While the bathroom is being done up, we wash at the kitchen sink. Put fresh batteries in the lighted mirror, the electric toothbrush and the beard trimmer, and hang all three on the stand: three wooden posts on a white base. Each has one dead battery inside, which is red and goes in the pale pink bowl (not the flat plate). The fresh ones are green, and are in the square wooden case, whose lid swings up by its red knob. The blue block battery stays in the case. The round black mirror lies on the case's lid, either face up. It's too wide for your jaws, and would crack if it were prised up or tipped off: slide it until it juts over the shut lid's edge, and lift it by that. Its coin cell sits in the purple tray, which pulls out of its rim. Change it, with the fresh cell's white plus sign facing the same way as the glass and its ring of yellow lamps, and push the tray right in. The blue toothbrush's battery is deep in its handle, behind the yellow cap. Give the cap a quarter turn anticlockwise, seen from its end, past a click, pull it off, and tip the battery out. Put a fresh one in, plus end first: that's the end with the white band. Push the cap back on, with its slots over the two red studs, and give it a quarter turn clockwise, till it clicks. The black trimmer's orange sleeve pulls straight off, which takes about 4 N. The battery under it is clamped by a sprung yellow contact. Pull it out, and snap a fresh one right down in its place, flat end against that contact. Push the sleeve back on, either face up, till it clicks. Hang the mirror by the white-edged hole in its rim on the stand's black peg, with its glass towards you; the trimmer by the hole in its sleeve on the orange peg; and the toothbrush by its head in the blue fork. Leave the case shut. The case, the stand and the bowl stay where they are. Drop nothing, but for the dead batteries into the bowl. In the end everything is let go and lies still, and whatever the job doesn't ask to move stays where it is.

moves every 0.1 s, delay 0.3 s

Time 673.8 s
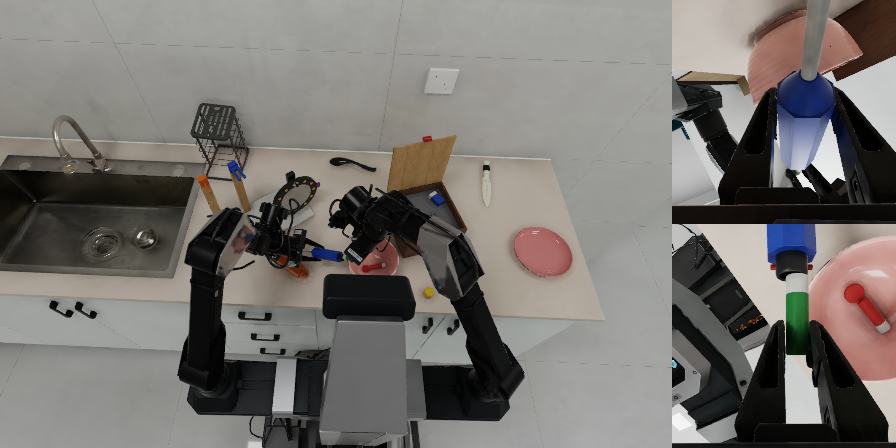C558 R515725363474597501559515579013 L494742376583555508519458589029

R489504504502498502490 L504496498
R489504503502498502490 L504496498
R489504503502498502490 L504496498
R490504503501498503490 L504496498
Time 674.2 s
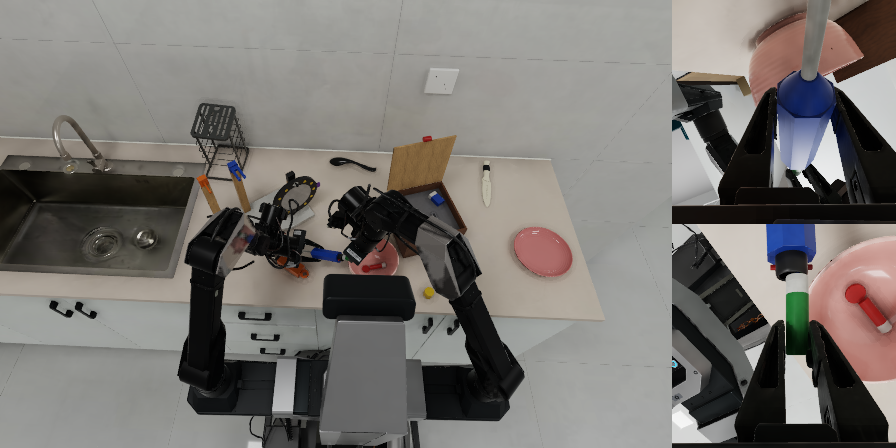C558 R515725363475597500559515579013 L493742375583555508519459589029

R490504503501499503490 L504496498
R489503503501499503490 L504496498
R490503503502499503490 L504496498
R490504503502499503490 L504496498
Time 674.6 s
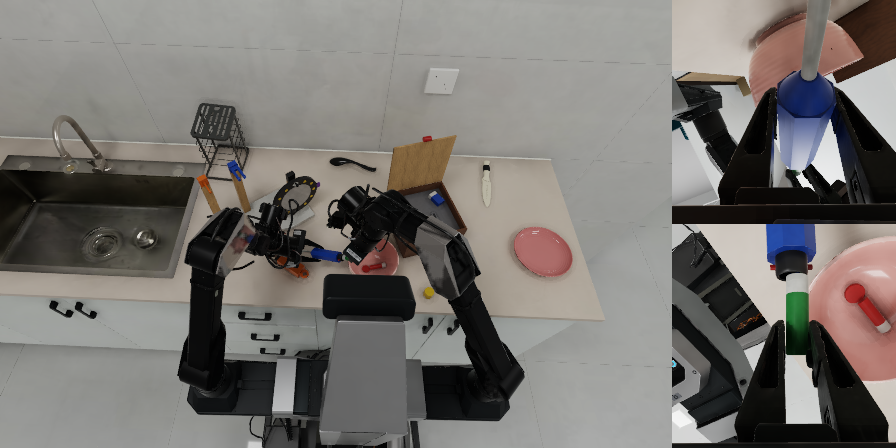C558 R515725363475597500559515579013 L493742375583556508519459589029

R489503504502499503490 L504496498
R489503504502499503490 L504496498
R490503503501499503490 L504496498
R490504503501498503490 L504496499
R491502503501499503490 L504496498
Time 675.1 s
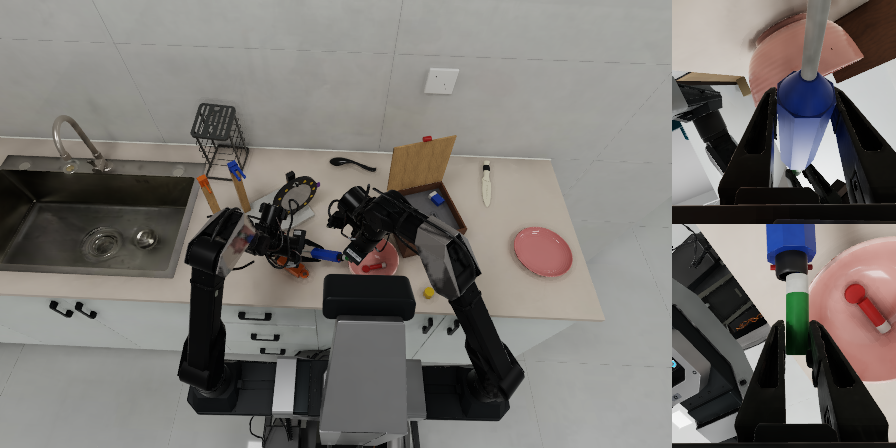C558 R515725363475597500559515579013 L493742375583556508519459589029

R492501503502499503490 L504496498
R495499501502499503490 L504496498
R497496500502499503490 L504496499
R500494499502499503490 L503497499
R501494499502499503490 L500498501
R502493499501500503490 L499499502
R502494498 L498502502
R501495498 L496504503
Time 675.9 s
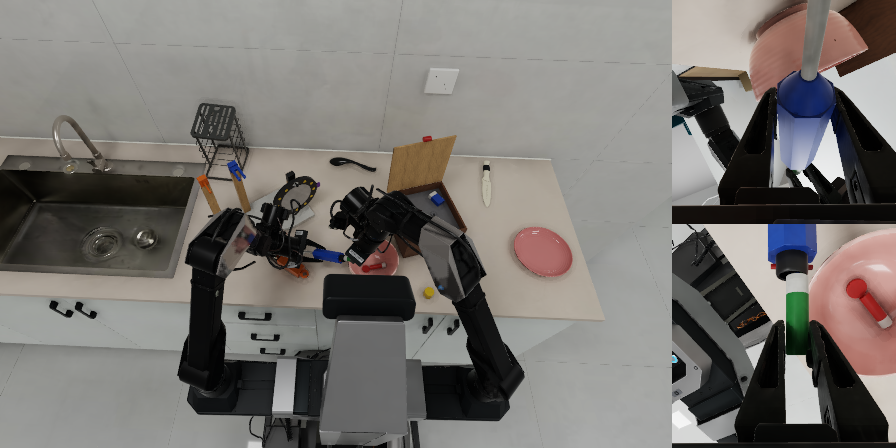C558 R516723361474596501558515580013 L495741374584554506521458588029

R501496498 L496504503
R501497498 L496504503
R500498499 L496504502
R498500500 L497503501
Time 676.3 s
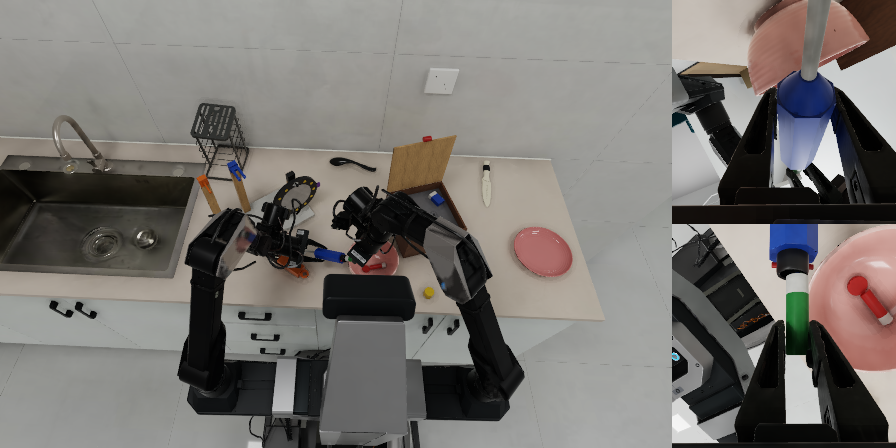C558 R517722361472596501558516580013 L496740374585553505521457588029

R497501500 L498503501
R495502500500499500490 L498502500
R493503501
R492505502
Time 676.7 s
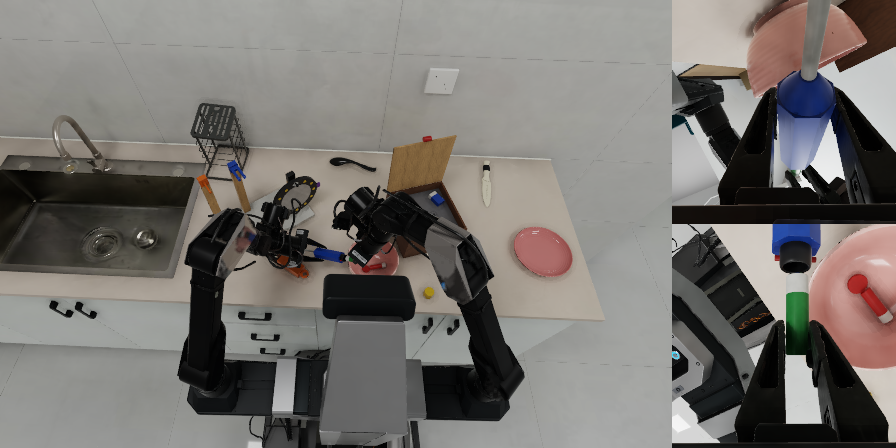C558 R517722361472596502558516580013 L495740375584553506521457588029

R492506503
R493505502
R493504502
R493504502
